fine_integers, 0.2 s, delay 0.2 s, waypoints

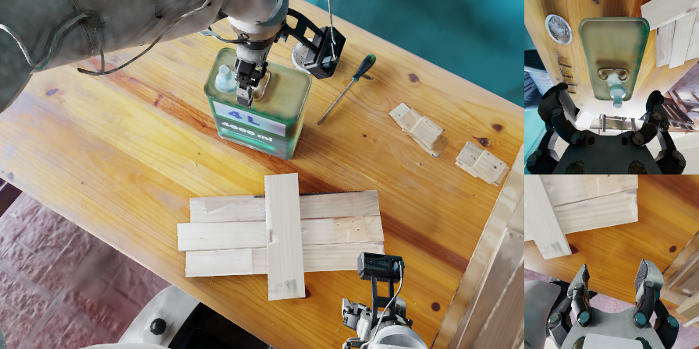R 306 -189 89, 30 14 -94, 42 -91 0, 85. L 537 182 267, 5 1 -100, -98 -18 -5, 120. Camera 242 2 878, 22 13 -97, 50 -86 0
30590,-18931,8923,-29595,-6449,-5094,8457,53713,18189,26677,-23878,19822,-478,11964

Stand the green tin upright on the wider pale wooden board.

29946,-21026,9241,-29625,-6377,-5048,8534,53681,18148,26626,-23885,19810,-505,12020
